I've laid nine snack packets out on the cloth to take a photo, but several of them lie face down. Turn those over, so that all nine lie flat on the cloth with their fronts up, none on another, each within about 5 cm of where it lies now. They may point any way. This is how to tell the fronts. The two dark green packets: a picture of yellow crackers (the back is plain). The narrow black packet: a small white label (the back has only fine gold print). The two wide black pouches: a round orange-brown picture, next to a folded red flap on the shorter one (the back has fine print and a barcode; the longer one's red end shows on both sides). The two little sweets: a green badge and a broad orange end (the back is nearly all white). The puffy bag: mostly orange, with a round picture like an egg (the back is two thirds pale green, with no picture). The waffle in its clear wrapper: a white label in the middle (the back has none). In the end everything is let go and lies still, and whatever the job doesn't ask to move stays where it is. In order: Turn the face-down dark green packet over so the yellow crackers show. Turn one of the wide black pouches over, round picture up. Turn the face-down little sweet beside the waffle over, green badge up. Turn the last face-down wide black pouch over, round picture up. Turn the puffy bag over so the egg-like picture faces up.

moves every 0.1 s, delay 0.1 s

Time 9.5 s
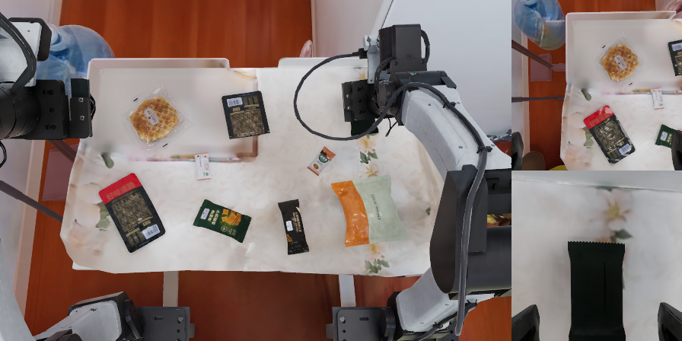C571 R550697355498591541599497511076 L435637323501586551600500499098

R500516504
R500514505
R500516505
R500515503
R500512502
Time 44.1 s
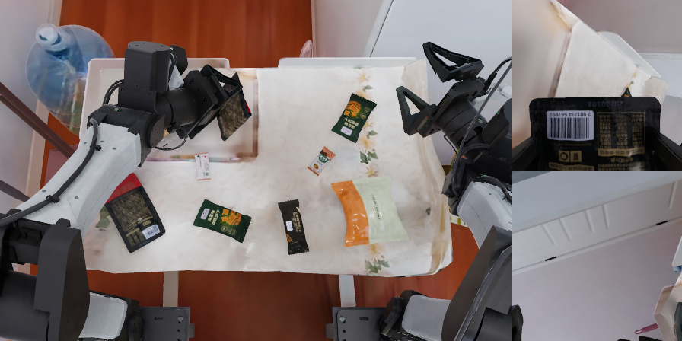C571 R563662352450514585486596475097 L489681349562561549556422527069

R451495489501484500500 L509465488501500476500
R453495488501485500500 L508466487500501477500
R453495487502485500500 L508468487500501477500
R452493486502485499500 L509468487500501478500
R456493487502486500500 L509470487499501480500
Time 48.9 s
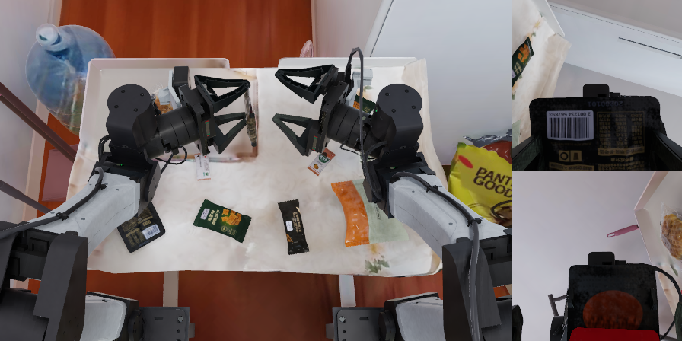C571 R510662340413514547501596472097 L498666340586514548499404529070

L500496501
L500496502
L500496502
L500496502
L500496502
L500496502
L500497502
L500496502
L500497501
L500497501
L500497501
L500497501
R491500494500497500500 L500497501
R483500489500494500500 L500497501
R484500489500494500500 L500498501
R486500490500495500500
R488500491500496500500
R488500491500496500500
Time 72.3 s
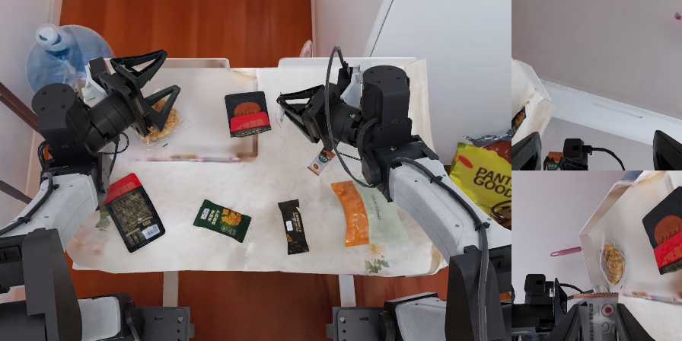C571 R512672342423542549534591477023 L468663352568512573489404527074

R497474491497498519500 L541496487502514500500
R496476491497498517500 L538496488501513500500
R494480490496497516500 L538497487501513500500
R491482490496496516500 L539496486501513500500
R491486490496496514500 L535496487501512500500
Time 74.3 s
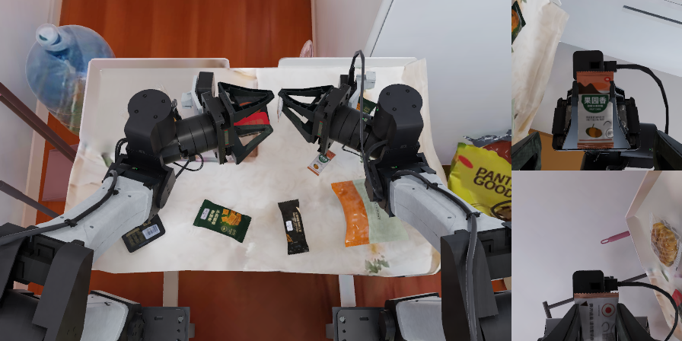C571 R512666341414517548503595470023 L507664334591513539501404529074

R492491493502496501500 L505494496
R492491493502496501500 L503495498
R492491493502496501500 L502496499
R492491493502496501500 L502496499
R493491494502497501500 L502496499
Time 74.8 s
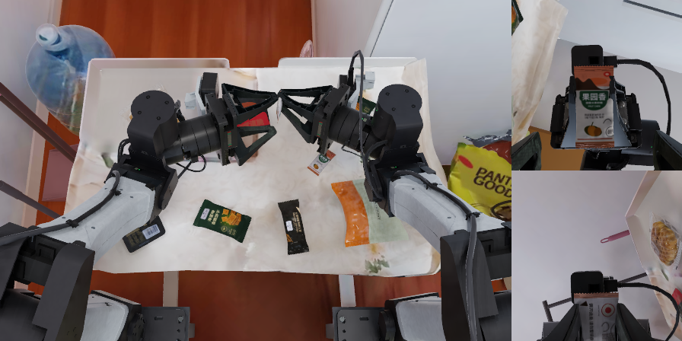C571 R511666341414517547503595470023 L509664333592512538501404528074

R496491496 L502496499
R498492497 L502496499
R499492498 L501496500
R499492498 L500496500
R499492498 L500496500
R499493498 L500496501
R499493498 L500496501
R499493498 L500496501
R499493498 L500496501
R499493498 L500496500
R499493498 L500496501
R499493498 L500496501
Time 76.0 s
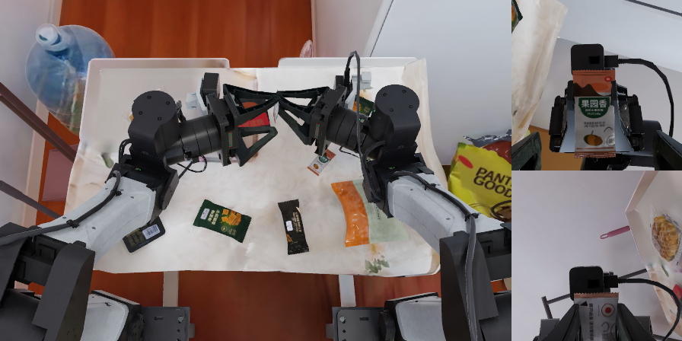C571 R510665340413517546503596471024 L509663332592512537501404528074

R499494499 L500496501
R499497499 L500496501
L500496501
L500496501
L500496501500500500495
L500496501500500500495
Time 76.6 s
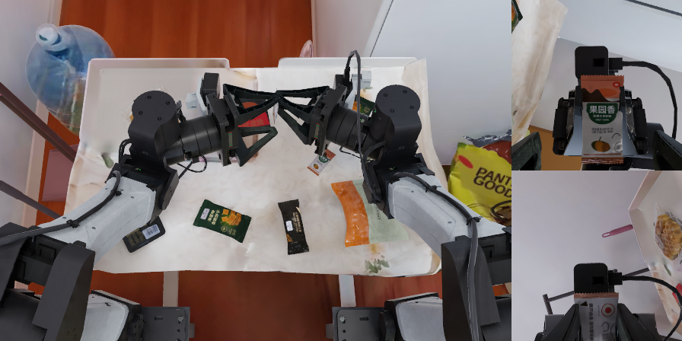C571 R510664339413516546503596472024 L509663332592512537501404528073

L500496501501500500490
L500495501501500500490
L500495501501500500490
L500495501501500500490
L500494501502500499490
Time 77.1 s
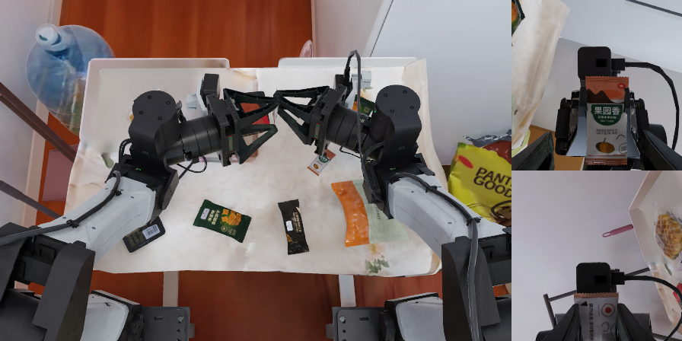C571 R510664339413516546503596472024 L509664332592513537501404529056

L500494501502500499490
L500495501502500500490
L500496501501500500490
L500495501501500500490
L500495501501500500490
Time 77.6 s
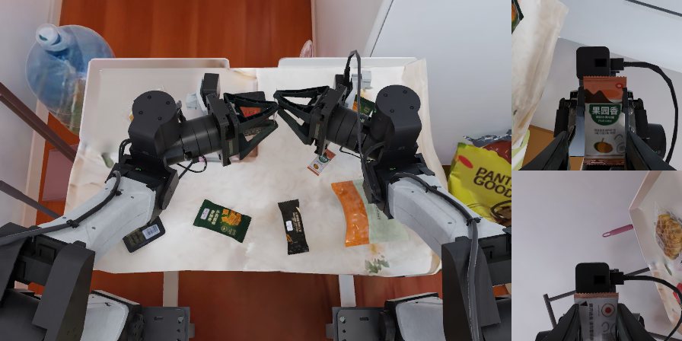C571 R510664339413516546503596472024 L509664332592512537501404529036

L500496501501500500490
L500497500501500500490
L500498499500500500490
L500499499500500500490
L500499499500500500495
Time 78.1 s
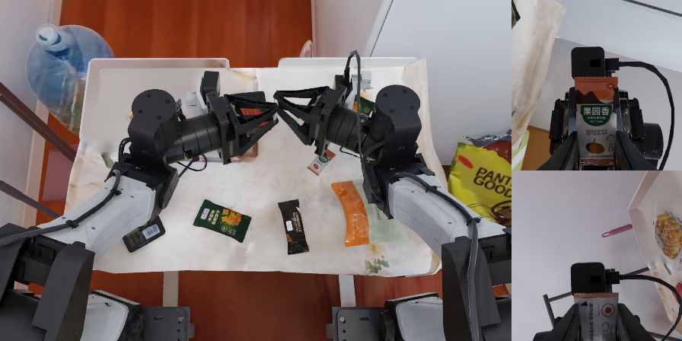C571 R510664339413516546503596471024 L509663333592512537501404528024

L500499499500500500495
R500499501500500500530 L500499499500500500495
R500499501500500500530 L500499499500500500505
R500499501500500500517
hold
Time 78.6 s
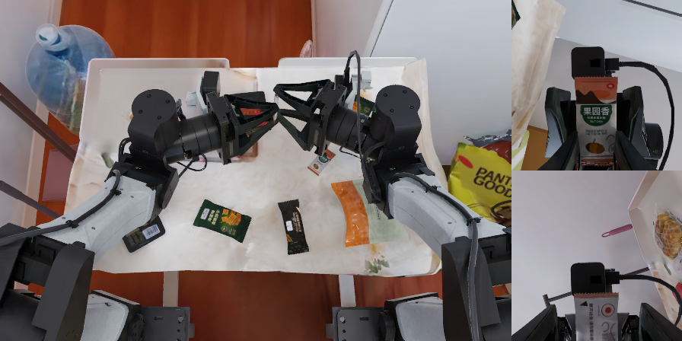C571 R510664339413516546503596471053 L509663333592512537501404528024

hold
hold
R510498506501501501500
R520498512501503501500
R531497518500507501500 L500506504499497503500
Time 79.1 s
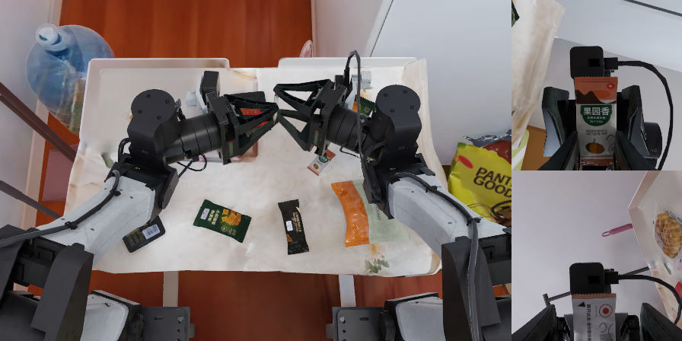C571 R511664339413516546503596471054 L509662333592511537501404528024

R538495522500512501500 L500511507498495506500
R534495521501511501500 L500509509500494506500
R527494517501511501500 L498511515503491511500
R522493515501510501500 L497515519503488515500
R515493512501508501540 L494519520504487519500
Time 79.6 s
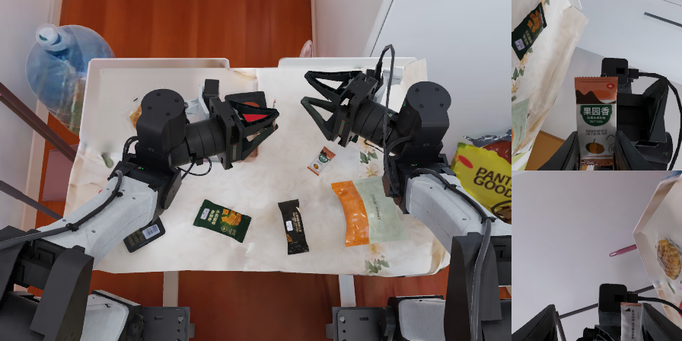C571 R522663345418515555498596471054 L509670333588524541508407537024

R512494509502506501540 L492519521506487521500
R508494507502505500522 L489518519507489523500
R508496506502504500505 L488517517507490524500
R507497506501504500500 L486517514507492525500
R507498506501504500500 L484516513507493525500
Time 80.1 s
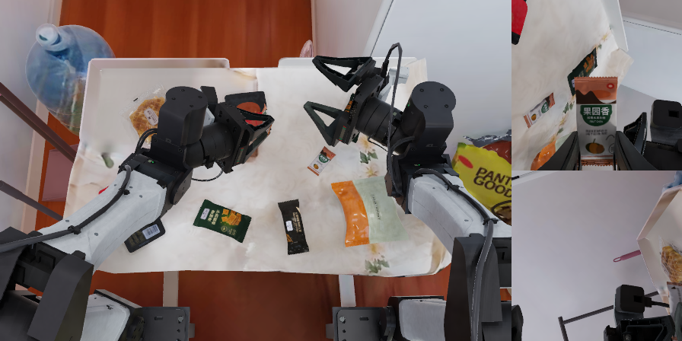C571 R524662346420514558496596471097 L506682336572550549529415543024

R507498506501503500500 L482515511507495525500
R507498505501503500500 L481514509506496526500
R507498505501503500500 L480514507505498526500
R507498506501503500500 L480513506505499526500
R507498506501503500500 L479512505505500526500
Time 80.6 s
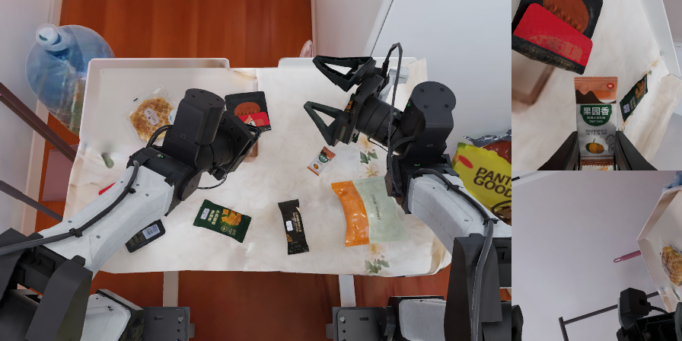C571 R524662346420514558496596471097 L500692335550570550554429546024

R507498506501503500500 L478513504504501527500
R507498506501504500500 L477512503503502527500
R507498506501504500500 L476512502503503527500
R505498505 L475513501502504528500
R505498504 L475515500501504528500
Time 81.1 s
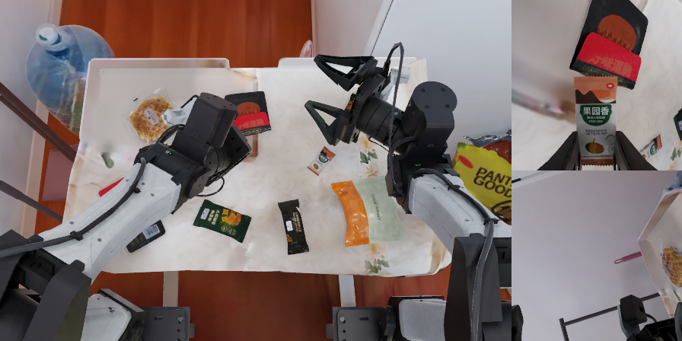C571 R524662346421514559496596471097 L491697332527583549574450544024

R505498504 L474515499500505528500
R504498504 L474515498499506528500
R504498504 L474516498498506527500
R504498504 L476516499498506526500
R504498504 L481513501499505520500
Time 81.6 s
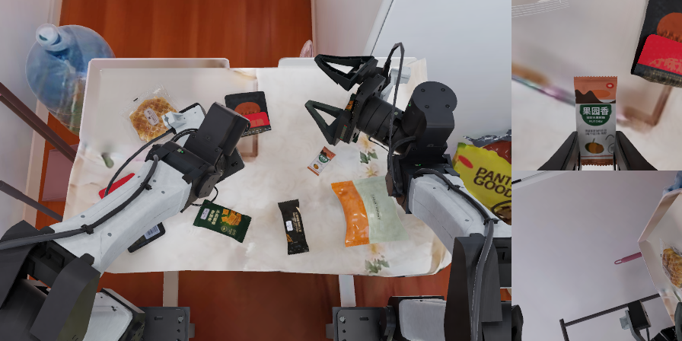C571 R525662346421514559496596471097 L482703328502590544589478540024

R504498503 L485513501499504515500
R504498503 L488514501499503512500
R503499502 L489517499497503511500
R502499502 L489517497497502509500
R502499502 L490517496497502508500
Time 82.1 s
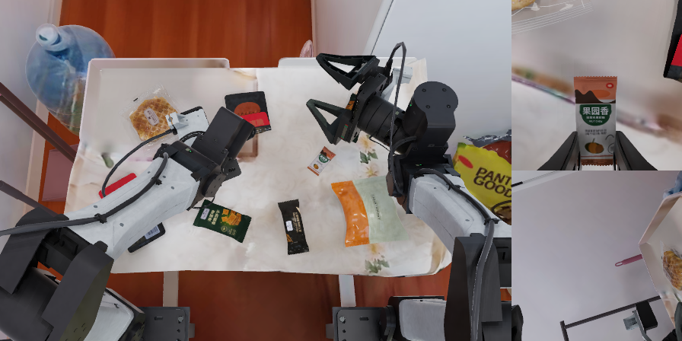C571 R525662347421514560496596472097 L478706327492590543593491536024

R502499502 L490517496497502508500
R502499502 L489520494496502509500
R501499502 L488521493496502509500
R501499501 L489518493496501507500
R501499501 L491515494497501506500
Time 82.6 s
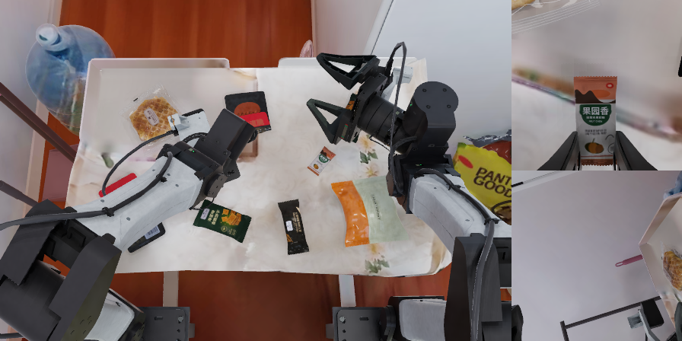C571 R525662347422514560495596472097 L477709327489590542594495535024

R501499501 L492513495497501506500
L492513495497501506500
R501499501 L492513496497501505500
L492512496498501505500
L492512496498501505500
L492512495497500505500
L492512495497500505500
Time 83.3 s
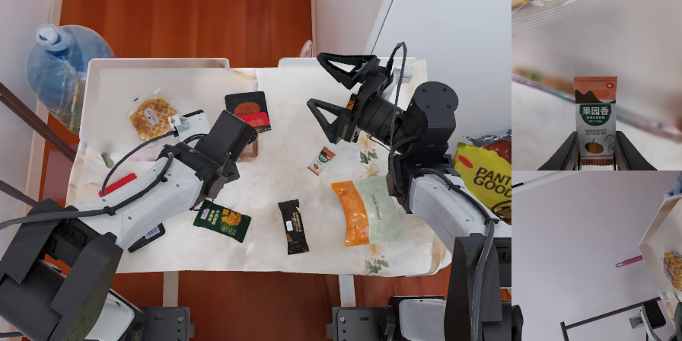C571 R526662347422514561495596472097 L476709327488590542594496534024

L493512496497500505500
L492512496497500505500
L492512496497500505500
L493511496498500505500
L493511496498500505500
L492511496498500505500
L492512496497500505500
L493512496497500505500
L493512496497500504528
L493511496497500504528
L493511496498500504515
L493511496498500504500
L493511496497500504500
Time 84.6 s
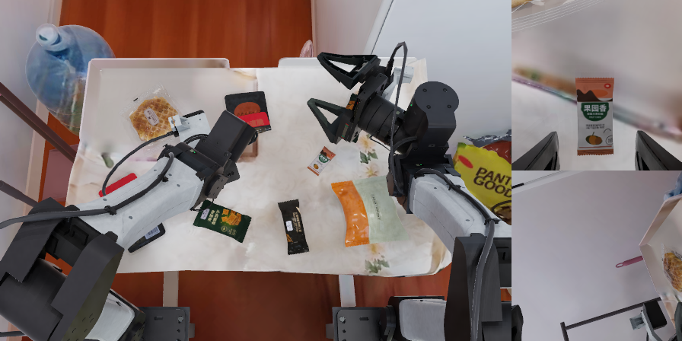C571 R526662347422514561495596472097 L476709326488590542594496534051

L493511496497500504500
L494499497501500502500
L495487499504500500500
L489474494504499500500
L484467489503498501500
L478471485502497501500
L476475484503496501500
L471480482502494501500
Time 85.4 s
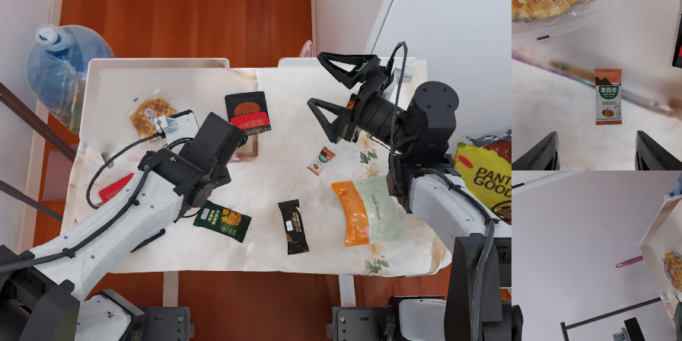C571 R526662347422514561495596472097 L473698322490588546594493534051

L466486479501493502500
L464491478500493502540
L465492478500493503540
L464494477500494503525
L464496476499494503507
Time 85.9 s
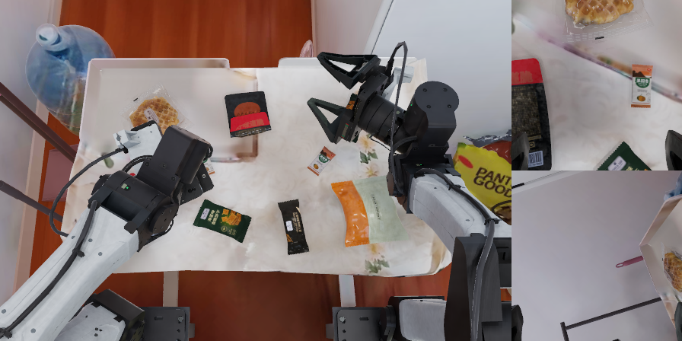C571 R526662347422514561495596472097 L462688313488587548591490541092

L464502477498494504500
L469506480497496504500
L474510483495497505500
L480510486495498504500
L485514490493499504500
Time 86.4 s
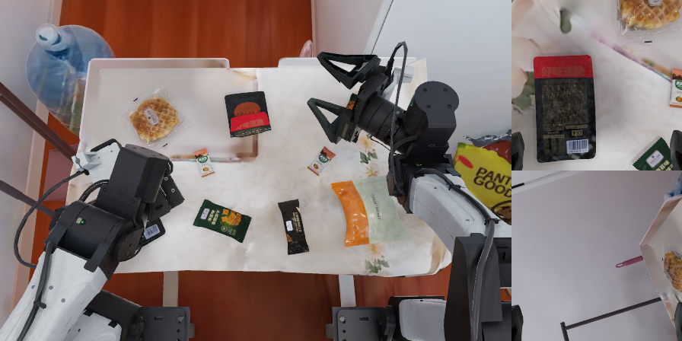C571 R526662347422514561495596472097 L450686306483586548587491548097

L488517492493500503500
L490519493492500503500
L491519493492500503500
L492518495492500503500
L492518495492499503500
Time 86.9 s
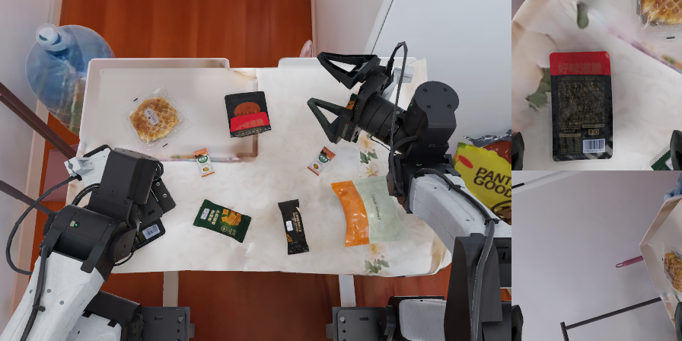C571 R526662347422514561495596472097 L447688304481588544587494549097

L492518495493499503500
L493515496494499502500
L494513497495500502500
L496510498496500502500
L497510497496500501500
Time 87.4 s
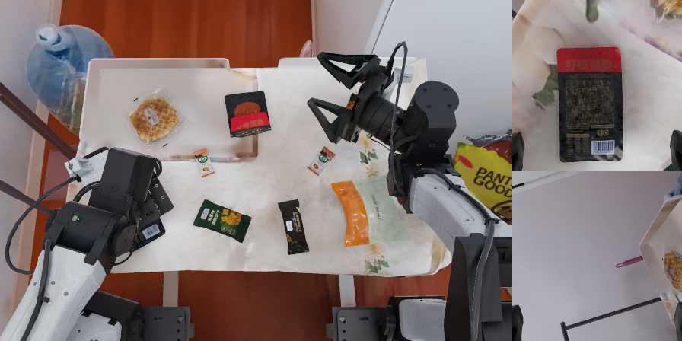C571 R526662347422514561495596472097 L445691303479589541587498550097

L497510497496500501500
L497510497496500501500
L496510497496500501500
L496510497496500501500
L496510497496500502500
L497510497496500502500
L497510497496500502500
L497510497496500502500
L497510497496500502500
L497510497496500501500
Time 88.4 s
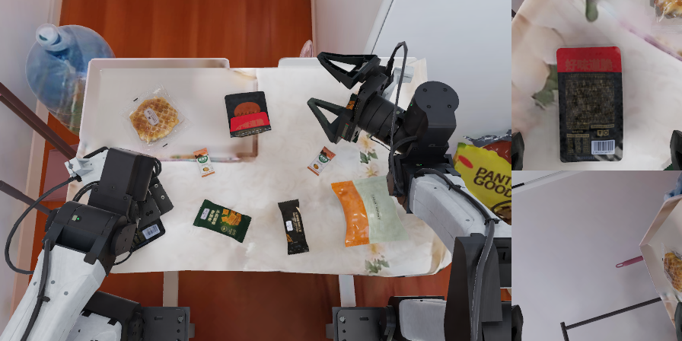C571 R526662347422514561495596472097 L445691303479589540587498550097

L497507498497500501500
L497504499
L498503499
L498503499
L498503499
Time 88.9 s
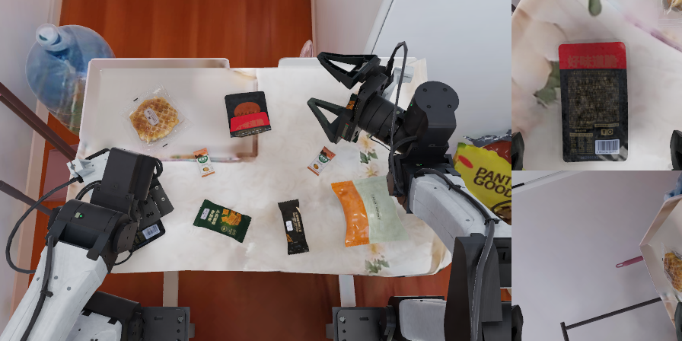C571 R526662347422514561495596472097 L445693302478590538587500550097

L498503500
L498502500
L498503499
L498503499
L498503499
L498503499
L498503499
L499502500
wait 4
L498510503
L496520506
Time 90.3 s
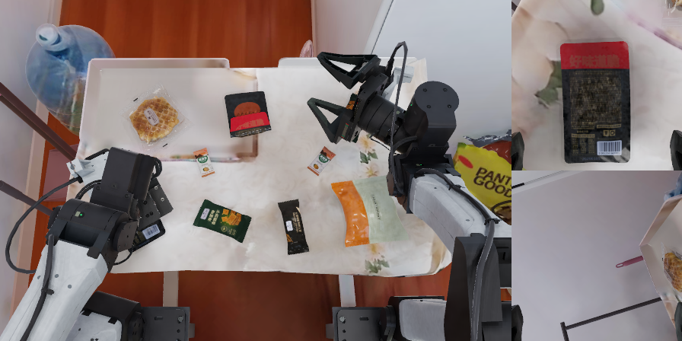C571 R526662347422514561495596472097 L444693303478590538587500550097

L494529506499499500500
L494531505
L496521502
L497517502
L497516505
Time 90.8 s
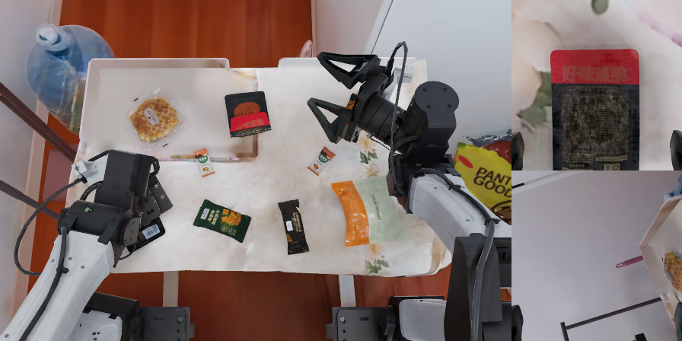C571 R526662347422514561495596472097 L442704306478590538586500552097

L497517504
L497515501
L498512501
L498510501
L499509501
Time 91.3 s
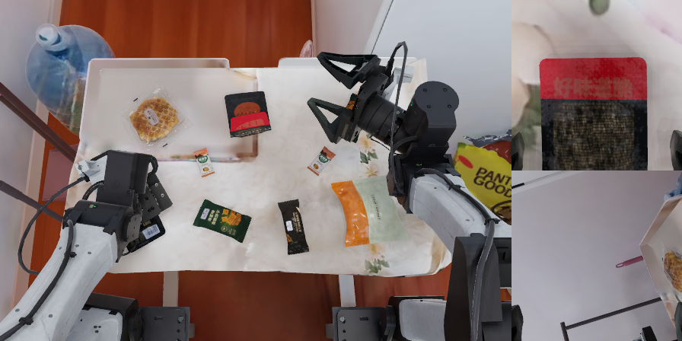C571 R526662347422514561495596472097 L441710308478590538586500551097

L499508501
L499508502
L498508501
L499506500
L500503499
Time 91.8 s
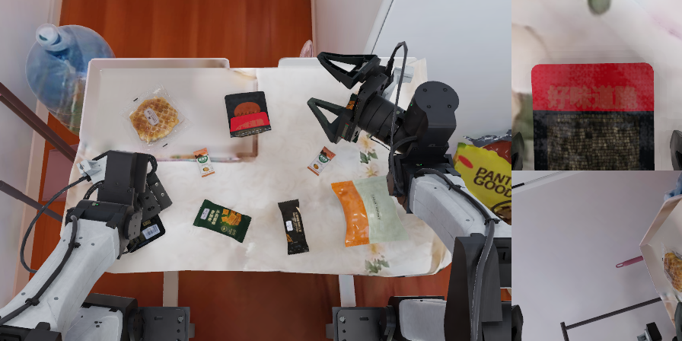C571 R526662347422514561495596472097 L440713310478590538586500551097

L500502499
L500502498
L500502498
L500502498
L500502498
L500502498
L500502498
L500502498
L500502498
L500502498
L500502498
L500501498
L500500498
L500499498499500500495
L500500498499500500495
L500499499499500500490
L500499499499500500490
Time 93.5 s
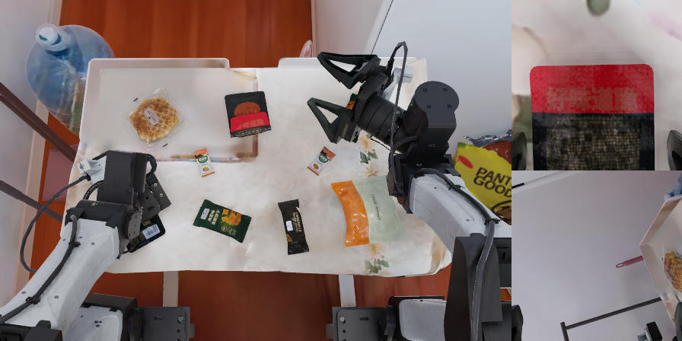C571 R526662347422514561495596472097 L440713310478590538586499551091

L500500499499500500490
L500499499499500500490
L500499499499499500490
L500499498499499500490
L500499498499499500490
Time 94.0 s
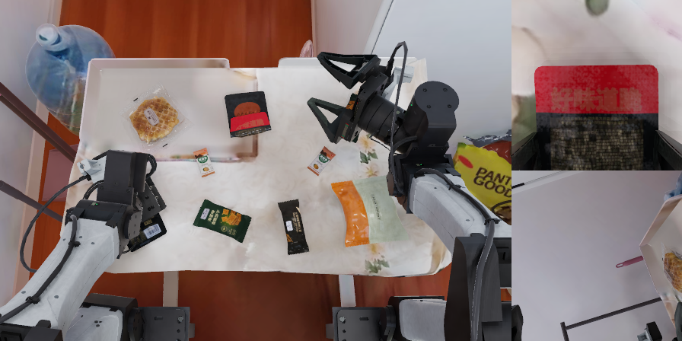C571 R526662347422514561495596472097 L440713310478590538586499551072

L500499499499499500490
L500499499499499500490
L500499499499499500495
L500499499499499500495
L500491500503499500495
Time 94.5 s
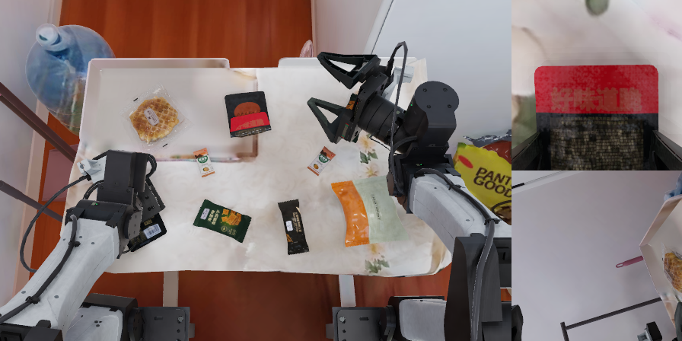C571 R526662347422514561495596472097 L440713310478590538586499551069

L500482502507499500505
L502468510511500496500
L505458518514500494500
L505464518512500494500
L513461525512502488500
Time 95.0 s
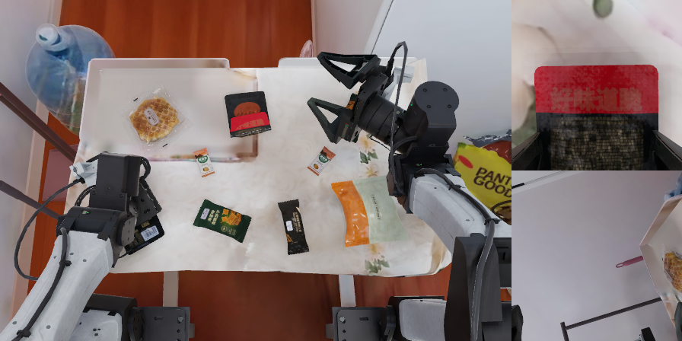C571 R526662347422514561495596472097 L440708309481589541586495551069

L519460524509503482500
L526456527510505477500
L532455529511506474500
L535458527510506472500
L537460526509506472500
